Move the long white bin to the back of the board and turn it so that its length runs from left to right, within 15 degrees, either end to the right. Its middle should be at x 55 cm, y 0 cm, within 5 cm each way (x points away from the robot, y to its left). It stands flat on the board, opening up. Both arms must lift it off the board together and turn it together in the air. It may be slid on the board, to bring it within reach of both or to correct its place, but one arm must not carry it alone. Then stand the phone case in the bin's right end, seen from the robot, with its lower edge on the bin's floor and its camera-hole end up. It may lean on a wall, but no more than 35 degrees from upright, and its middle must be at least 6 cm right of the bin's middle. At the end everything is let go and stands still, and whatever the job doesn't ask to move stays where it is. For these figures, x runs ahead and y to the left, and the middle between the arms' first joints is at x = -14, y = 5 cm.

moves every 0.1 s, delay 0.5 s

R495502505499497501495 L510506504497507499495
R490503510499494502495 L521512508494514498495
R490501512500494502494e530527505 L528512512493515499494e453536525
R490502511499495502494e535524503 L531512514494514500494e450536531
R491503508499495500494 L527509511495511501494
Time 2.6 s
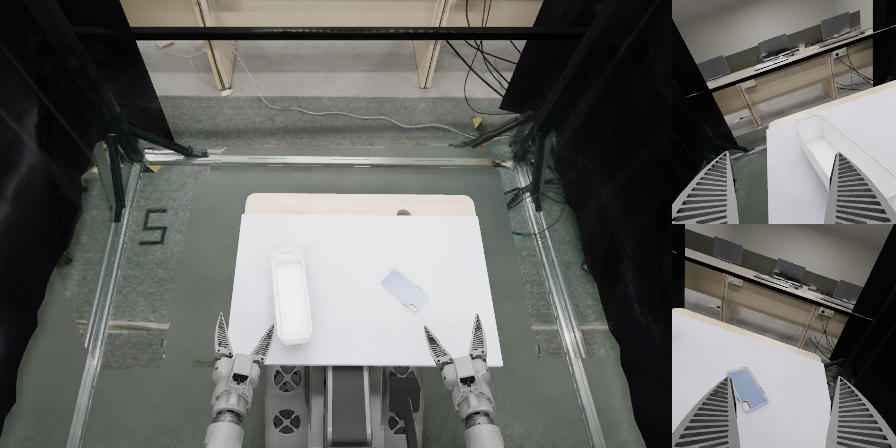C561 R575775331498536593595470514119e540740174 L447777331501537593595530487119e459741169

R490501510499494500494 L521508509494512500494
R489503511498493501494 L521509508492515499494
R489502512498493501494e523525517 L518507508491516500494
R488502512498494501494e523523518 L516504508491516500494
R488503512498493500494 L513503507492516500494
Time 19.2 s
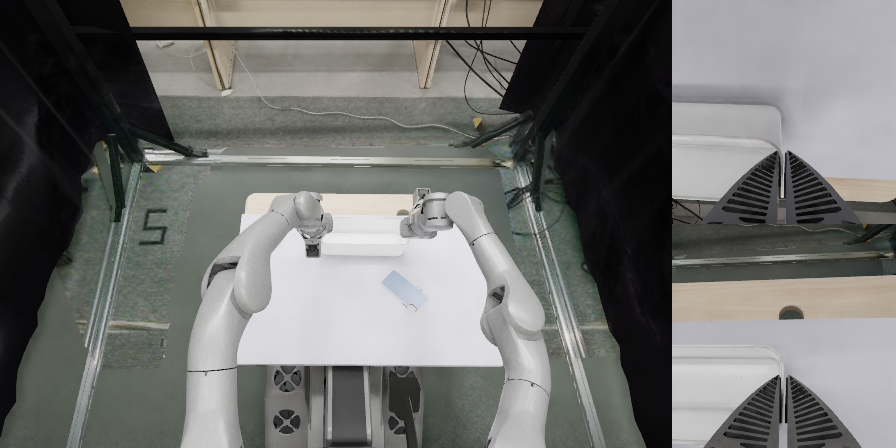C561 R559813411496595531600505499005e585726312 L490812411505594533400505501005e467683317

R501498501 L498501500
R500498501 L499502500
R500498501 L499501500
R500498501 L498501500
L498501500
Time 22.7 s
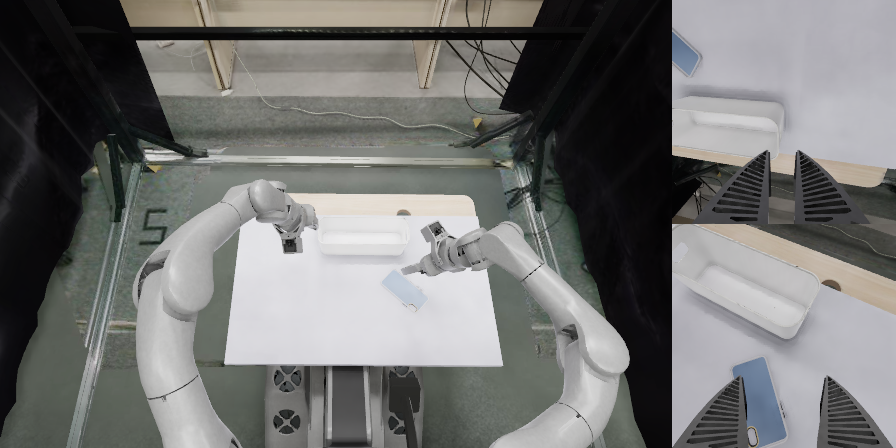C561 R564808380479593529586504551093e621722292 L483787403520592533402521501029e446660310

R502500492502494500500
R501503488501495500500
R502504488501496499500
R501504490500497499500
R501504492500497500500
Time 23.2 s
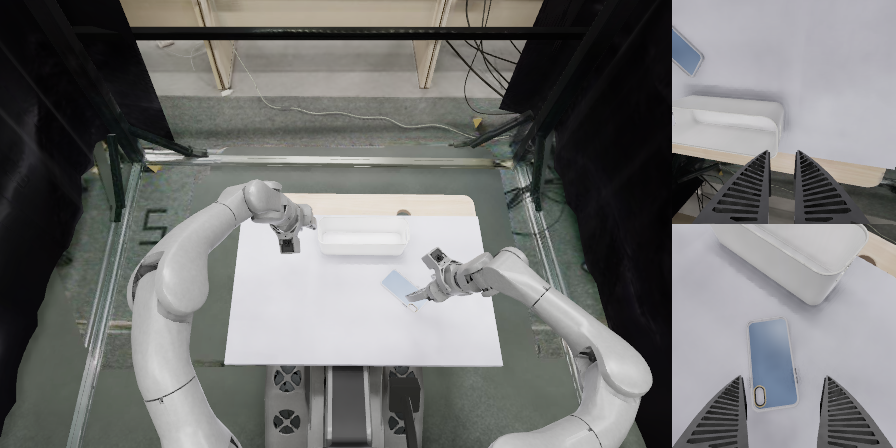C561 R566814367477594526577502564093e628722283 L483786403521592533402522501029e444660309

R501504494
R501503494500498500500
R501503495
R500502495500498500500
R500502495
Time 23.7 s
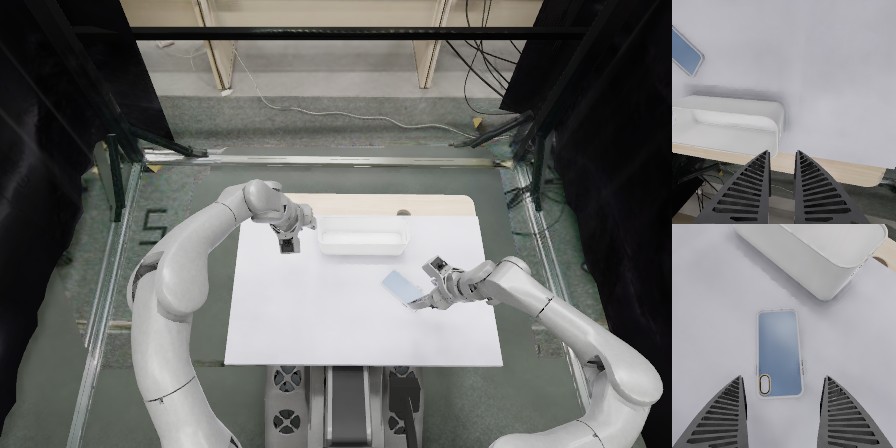C561 R567816362476594525572500570093e630720279 L483786403521592533402522501029e444660309

R500502497
R500502498
hold
Re501495500
Re501495501
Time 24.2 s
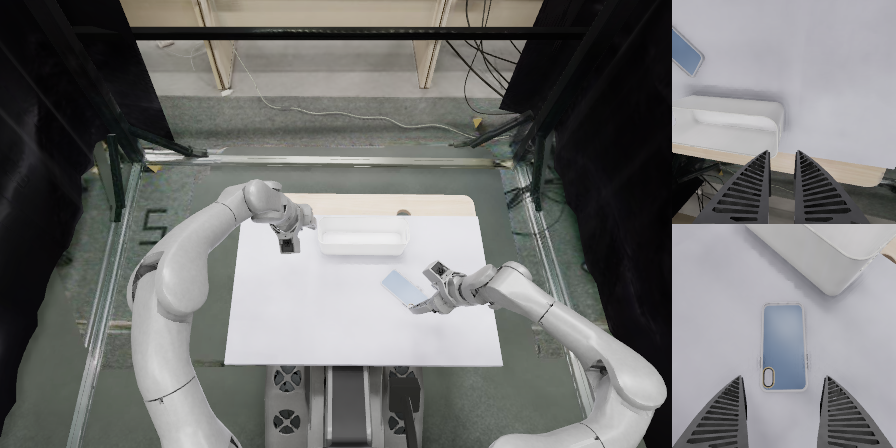C561 R567817359475594524570500572093e631720277 L483786403521592533402522501029e444660309

R499494507
R500498502
R500501498
hold
hold
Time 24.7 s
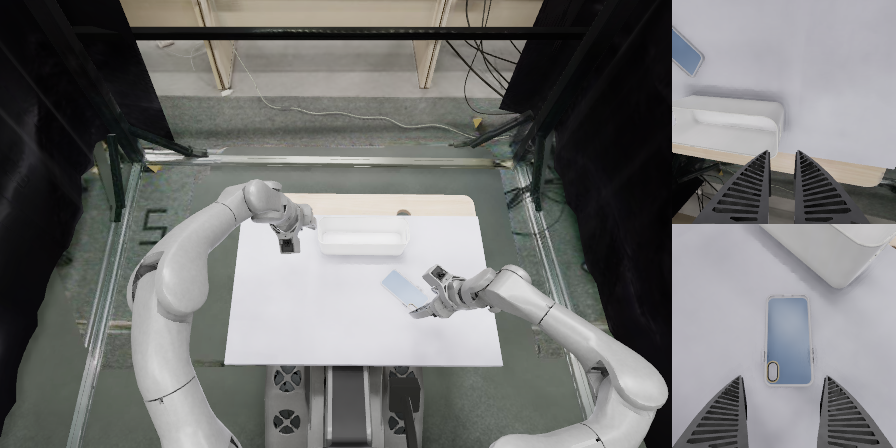C561 R567818357475594523569501572093e632720276 L483786403521592533402522501029e444660309

hold
hold
hold
R499512503500499500500
R498524505
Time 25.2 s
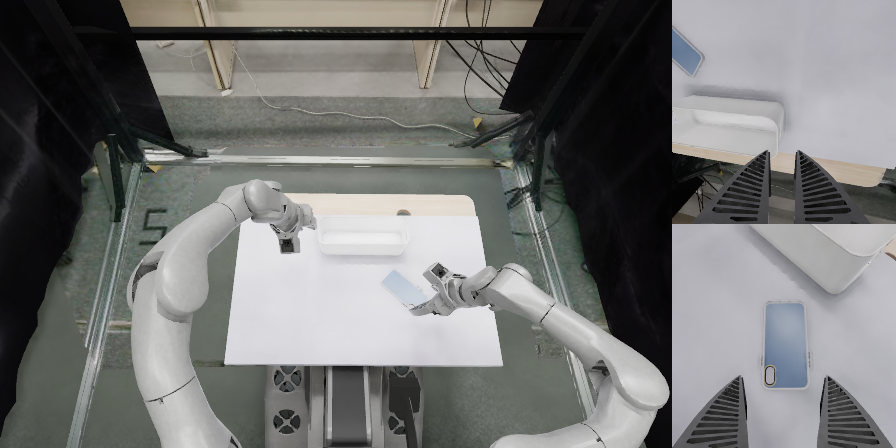C561 R567817359475594524570500572093e632719277 L483786403521592533402522501029e444660309

R496525504
R495520502
R497513502
R500508501
R501504501500500499495
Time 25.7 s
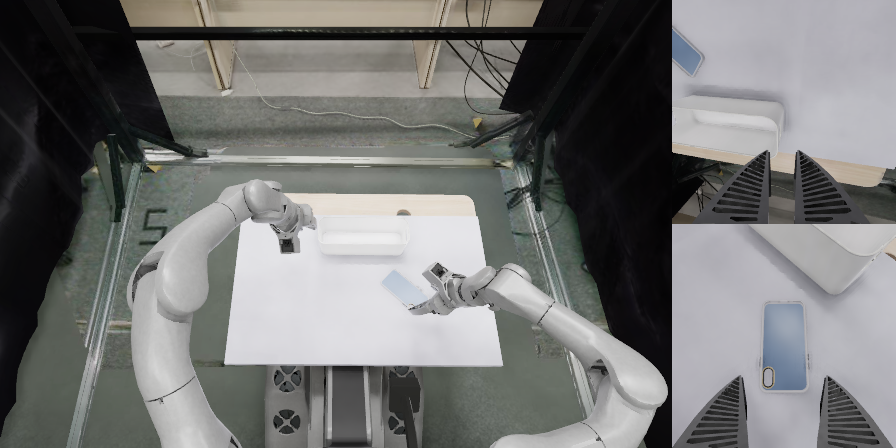C561 R567821360475594524569500572093e631720277 L483786403521592533402522501029e444660309

R501503501500500499495
R501502500500500499491
R501502499500500499494
R501502497
R500502497
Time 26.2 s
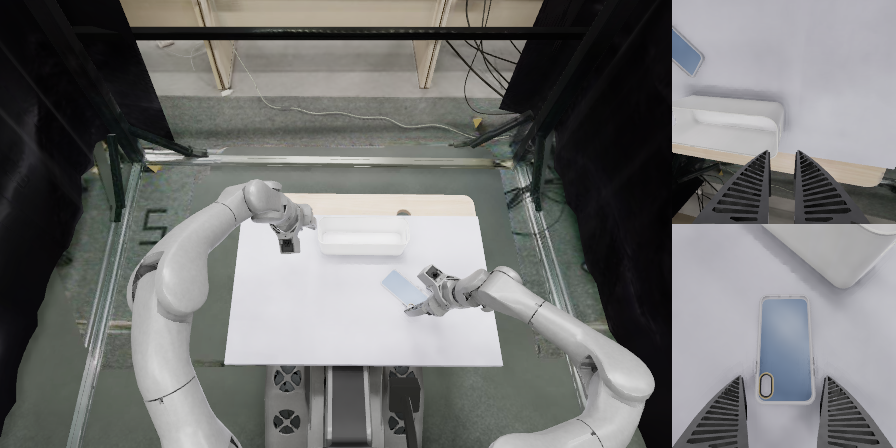C561 R565826361475594524569500572092e630723279 L483786403521592533402522501029e444660309

R501502498
hold
R501500500500500500495
R501500500500500500495
R501500500500500500491
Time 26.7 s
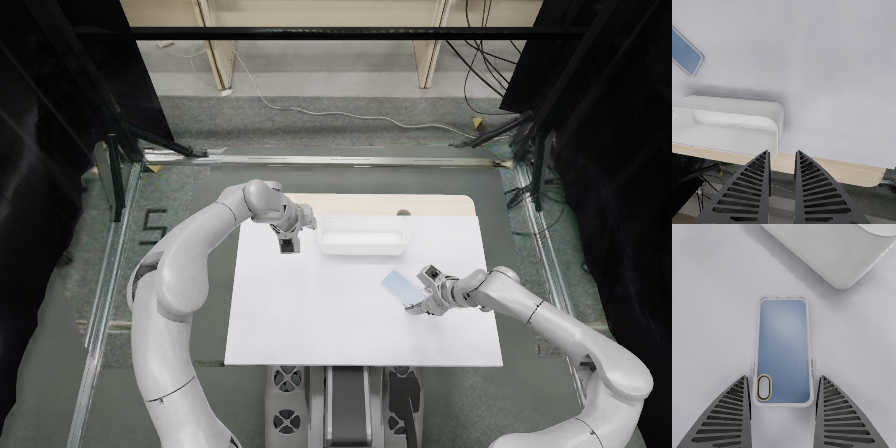C561 R565827361475594524569499572083e629723279 L483786403521592533402522501029e444660309

R501500500500500500491
R500500500500500500491
R500500500500500500491
R500500500500500500495
R500500500500500500495
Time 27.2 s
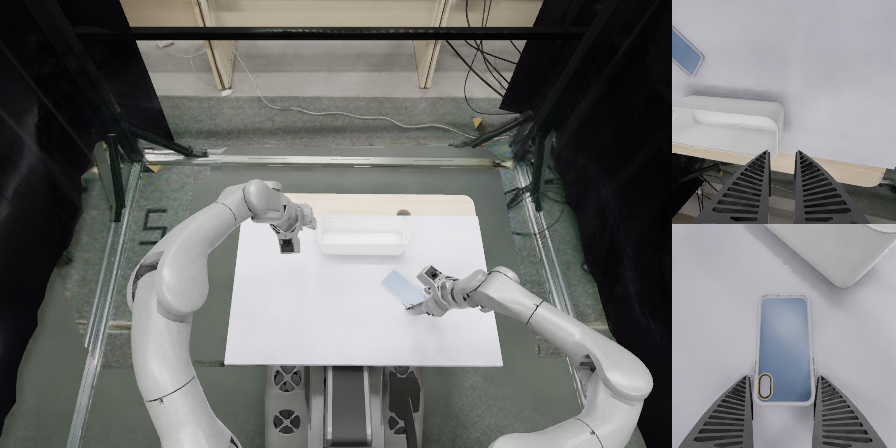C561 R565827361475594524569500572074e629723279 L483786403521592533402522501029e444660309

R500489500500500500495
R500478500500500500506
R498477507502493497500
R497484511505486493500
R494488511505484491500
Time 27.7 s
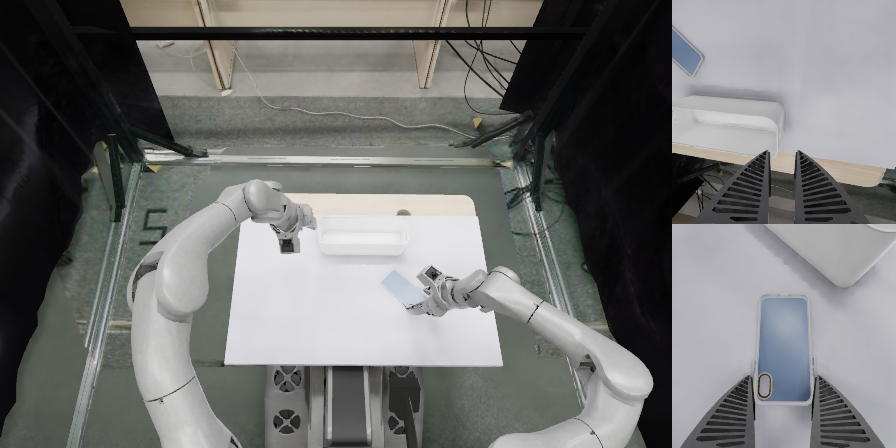C561 R565827361475594524569500572073e629723279 L483786403521592533402522501029e444660309

R493488509505484491500
R492486512505484491500
R492485512505484491500
R492484514505484492500
R492483515505484492500
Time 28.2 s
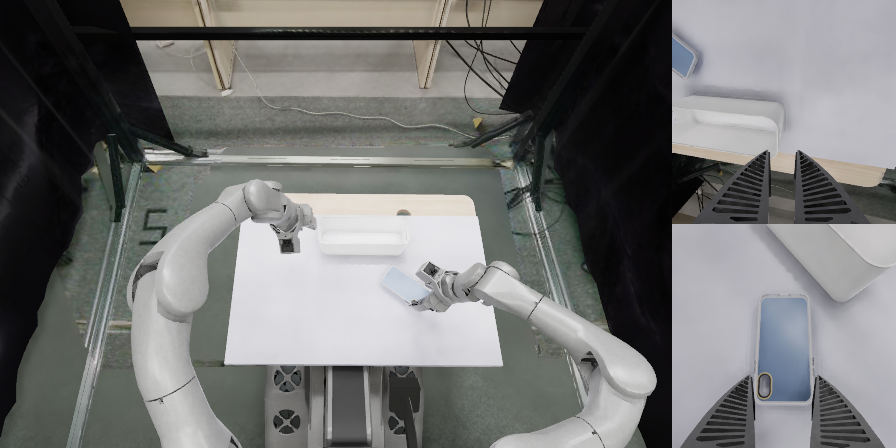C561 R566820363480595524557491582073e628720282 L483786403521592533402522501029e444660309

R490480518506483492500
R488479518506483492500
R487477520505483492500
R487475522505483492500
R486471527506483492500
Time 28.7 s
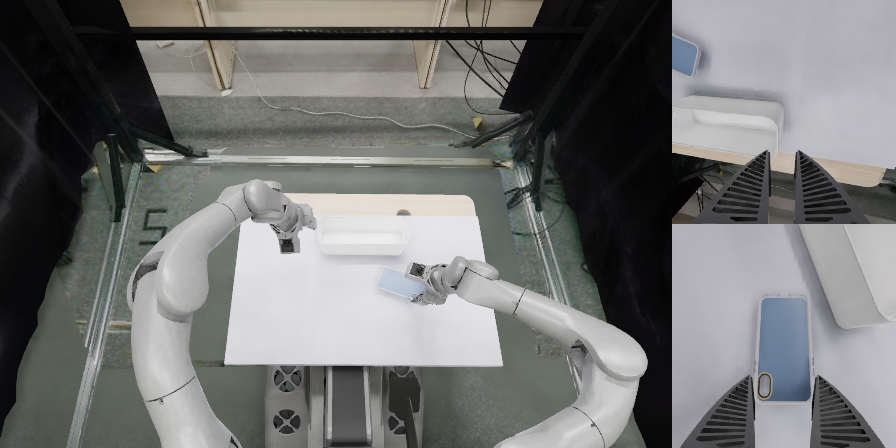C561 R565815368489596527530477593073e625715289 L483786403521592533402522501029e444660309

R486469529505483492500
R484465534505482492500
R483461538505482492500
R482460539505483492500
R482462540505484491500e479486516
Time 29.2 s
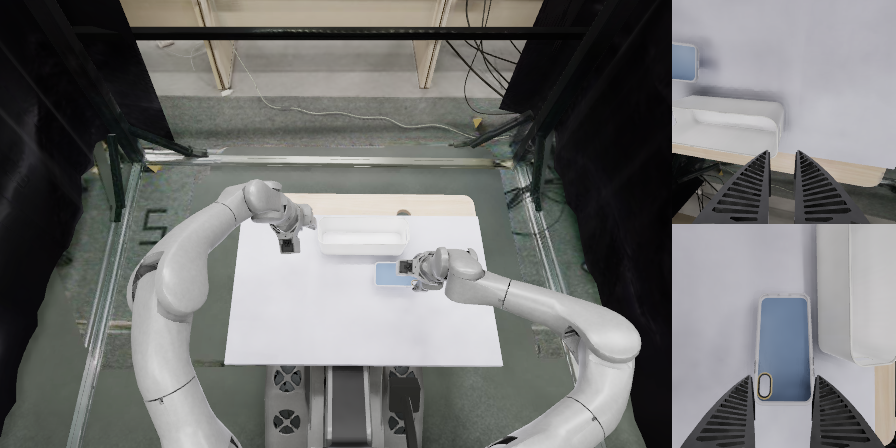C561 R561805377496595532497468595073e621706296 L483786403521592533402522501029e444660309

R484468535506484490500e481490514
R485476529506484490500
R488481524505484490500
R489482522505484490500
R491485518506484490500
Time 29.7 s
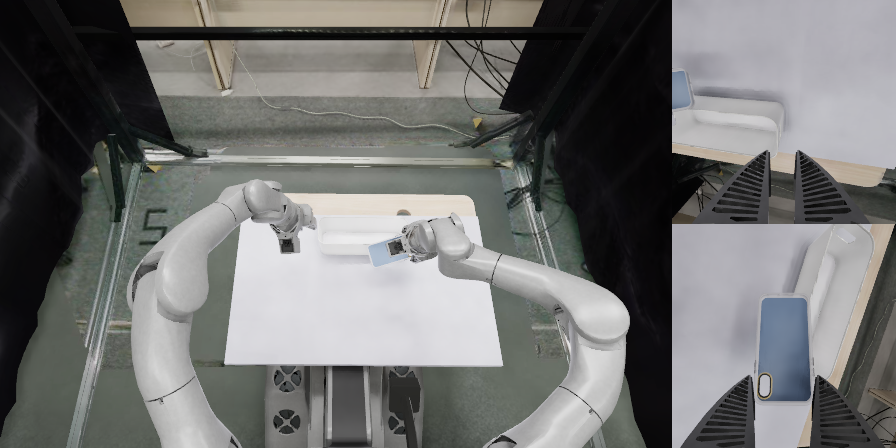C561 R555788395500592538465464587073e613696303 L483786403521592533402522501029e444660309

R492487516506484490500
R492489515506484490500
R492489515506485489500
R492491513506485489500
R491491513506484490500
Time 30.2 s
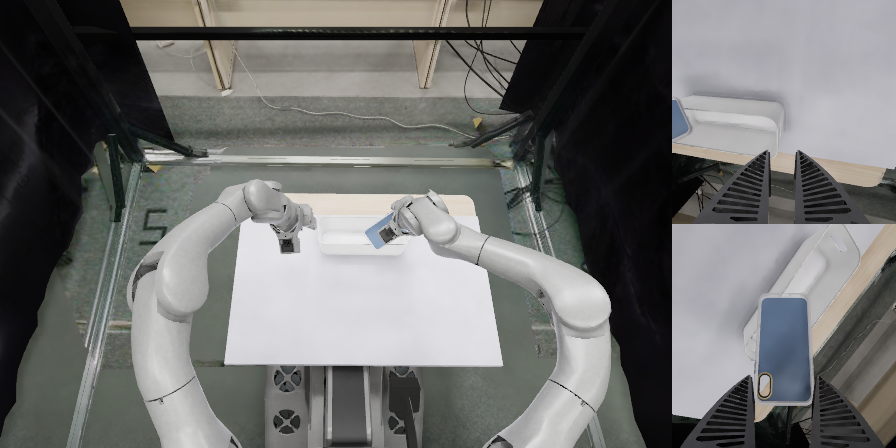C561 R550779408505588548437466569073e606691308 L483786403521592533402522501029e444660309

R493493511505484490500
R493494510505484490500
R494494509506484490500
R494494508505485491500
R495496504503491494500
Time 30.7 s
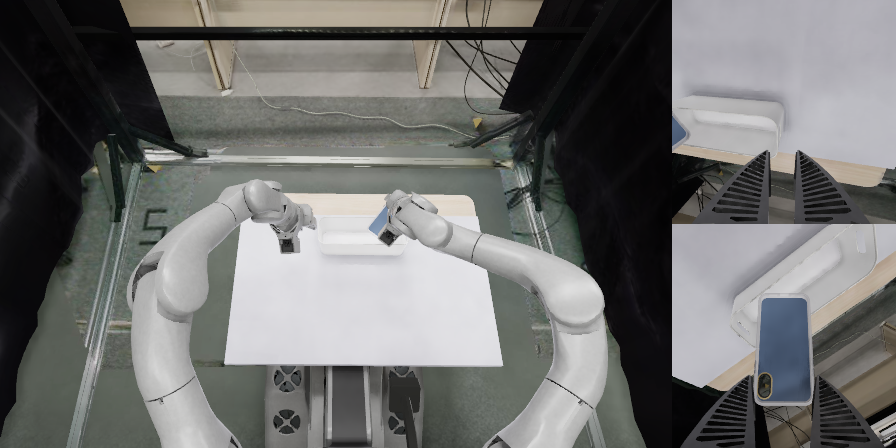C561 R548774415507581558415474546073e604687309 L483786403521592533402522501029e444660309

R496497504503492494500
R495498504503490493500e502501499
R495498503503490494500e503501498
R496499503503491495500
R497500503503491494500
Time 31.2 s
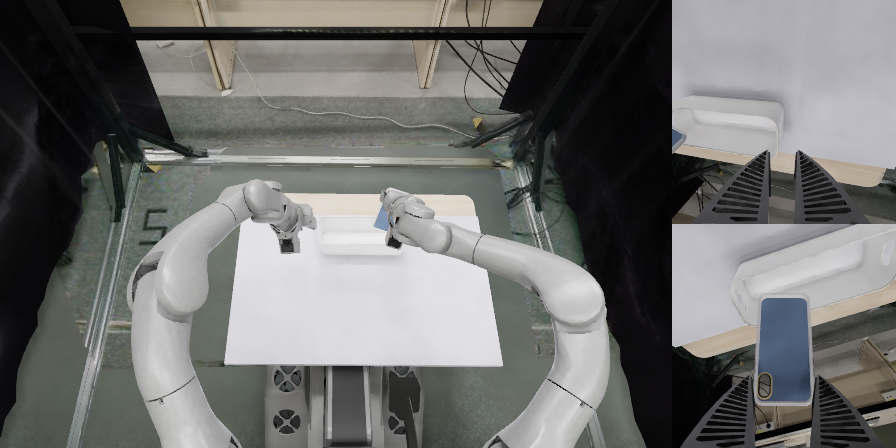C561 R547772420505575566404485523073e604685308 L483786403521592533402521501029e444660309

R496498503503490494500
R496499502502492495500
R498499500500496497500
R498499499
hold
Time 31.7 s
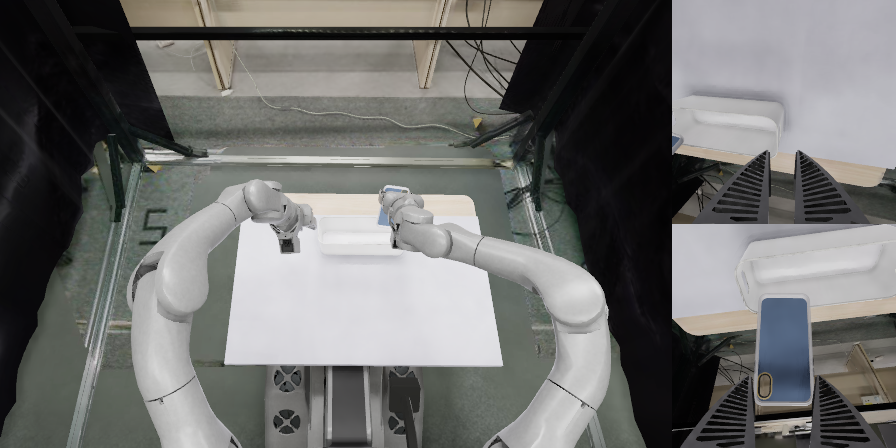C561 R546771422502570572400496507073e605684308 L483786403521592533402521501029e444660309

hold
hold
hold
hold
hold
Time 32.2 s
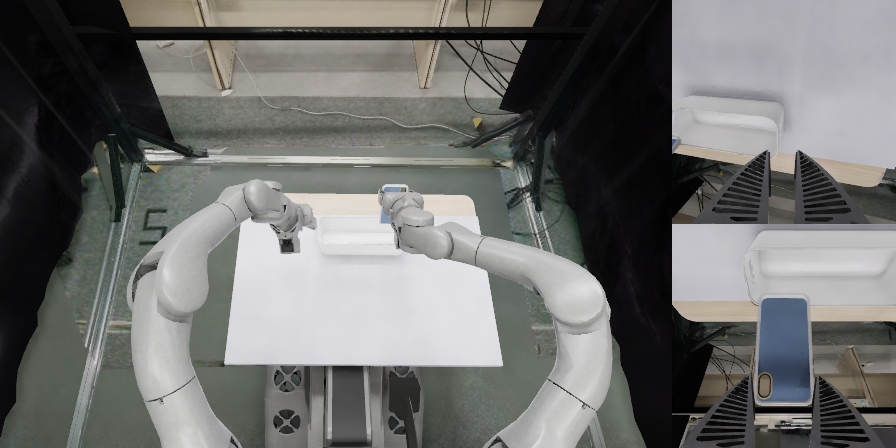C561 R545771423500569573400500501073e605683307 L483786403521592533402521501029e444660309

R500514497503500501500
R499527494505500501500
R500537492506501500500
R500538494507501500500
R498530495504500501500
R498528496503500501500
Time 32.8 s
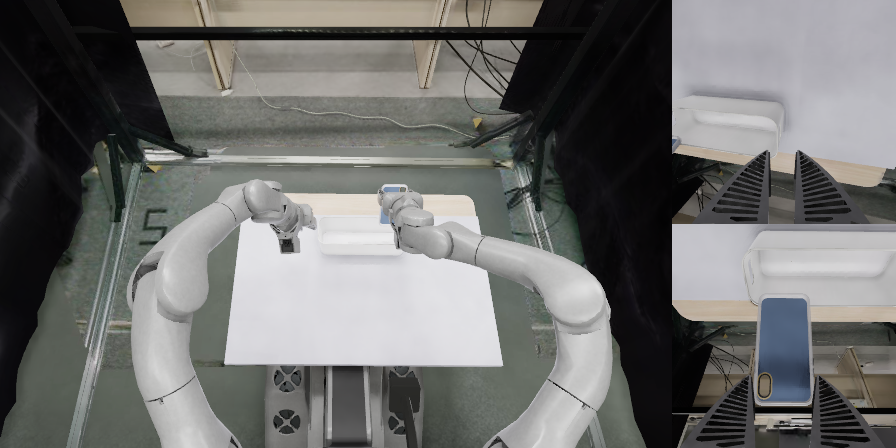C561 R545772423500567574400500500073e605685308 L483786403521592533402521501029e444660309

R499529498505500500500
R500528497503500500500e499527500
R499520497502500500500e500522499
R501513499
R501509500
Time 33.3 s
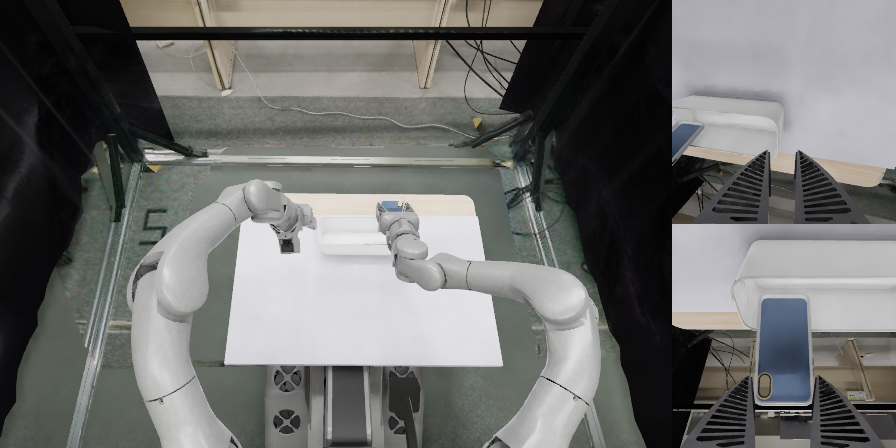C561 R544787421500560580400500500073e606695308 L483786403521592533402521501029e444660309

R499504501
R498502501
R498500501501500501524
R499499501501500501524
R499499500501500501515
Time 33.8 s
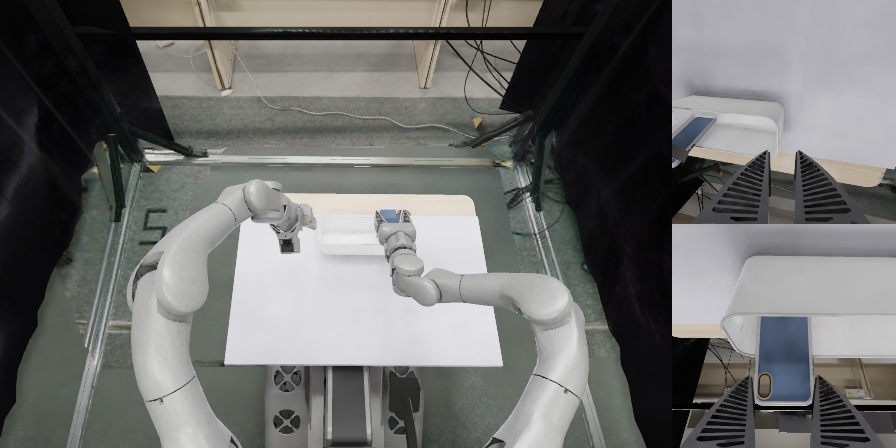C561 R545797420500557582400501500073e605703309 L483786403521592533402521501029e444660309

hold
hold
hold
hold
R500496488498500500500
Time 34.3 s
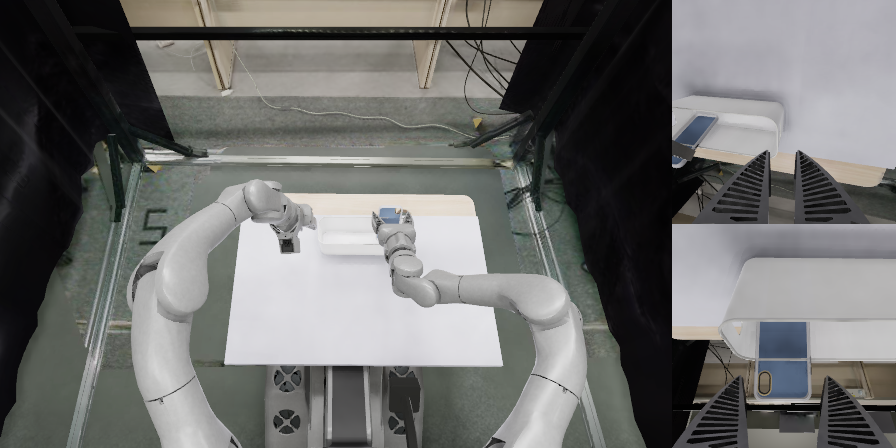C561 R545797420500557582400500500095e605704309 L483786403521592533402521501029e444660309

R500493476496500500500
R504484468492496499500
R507478463488492499500
R507465468486490499500
R508458472486490498500
R506469487493494499500e513478484
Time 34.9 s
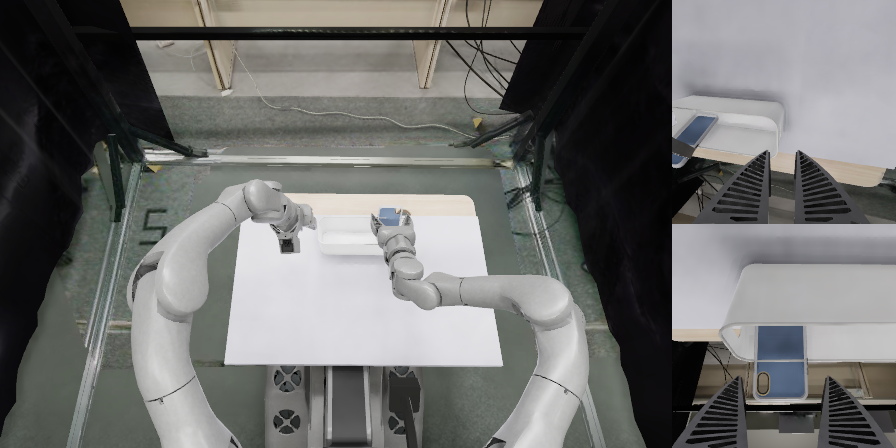C561 R544796415499558581400499499096e608700306 L483786403521592533402521501029e444660309

R503486498e506496494
R500498499
hold
hold
hold
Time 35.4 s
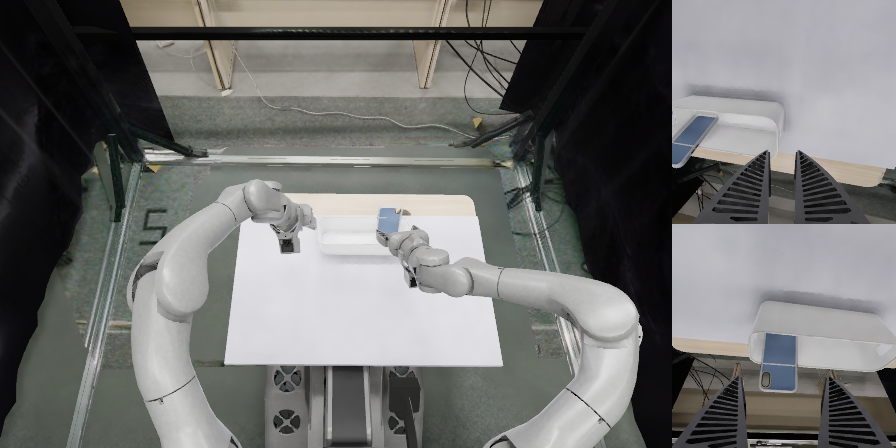C561 R547784400490574566401500485096e617685299 L483786403521592533402521501029e444660309

hold
hold
hold
hold
hold
hold
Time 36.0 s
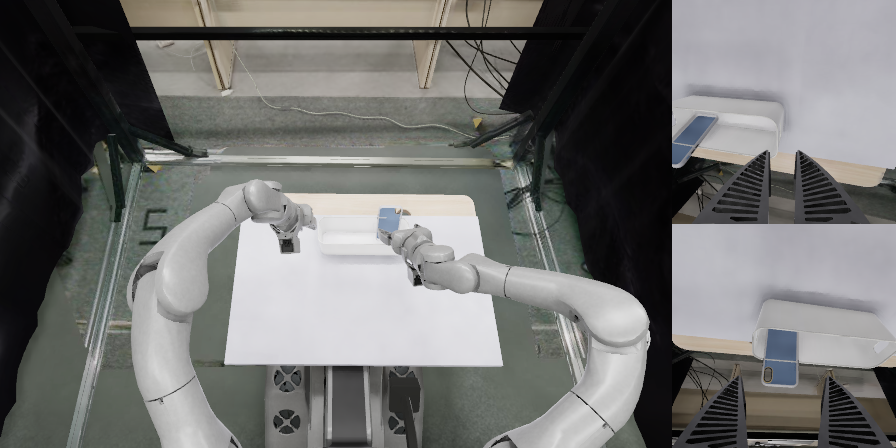C561 R547783400489574566401500485096e619684297 L483786403521592533402521501029e444660309

hold
hold
hold
hold
hold
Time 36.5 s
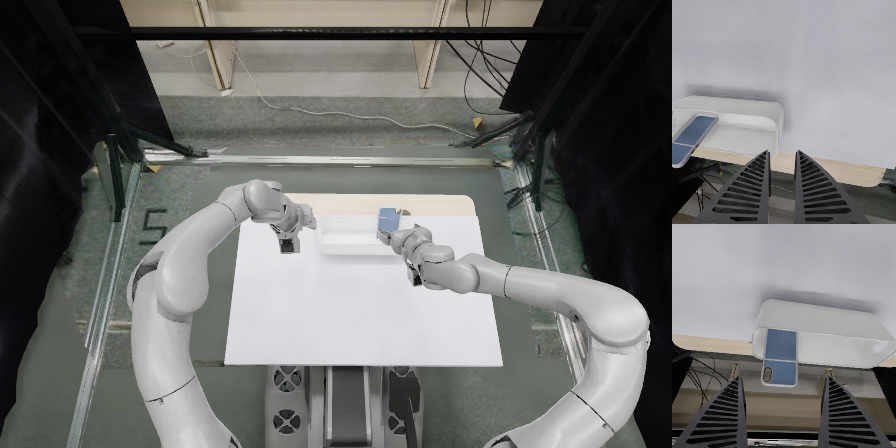C561 R547783400489574566401500484096e619684297 L483786403521592533402521501029e444660309

hold
hold
hold
hold
hold
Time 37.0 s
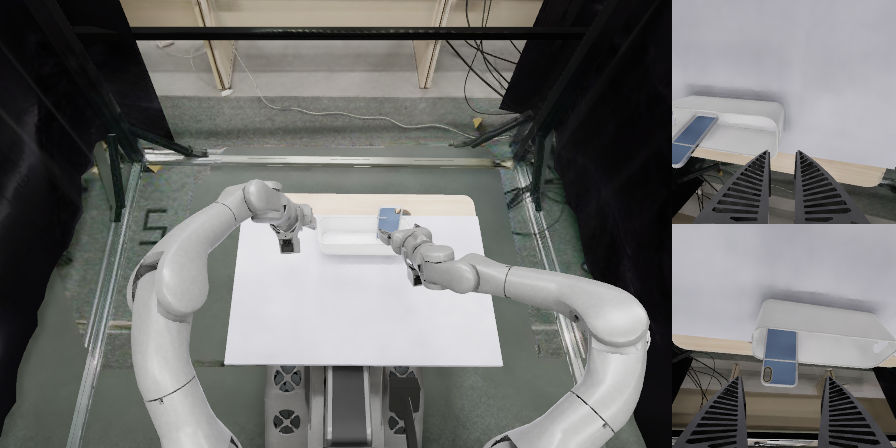C561 R547783400489574566401500484096e619684297 L483786403521592533402521501029e444660309

done
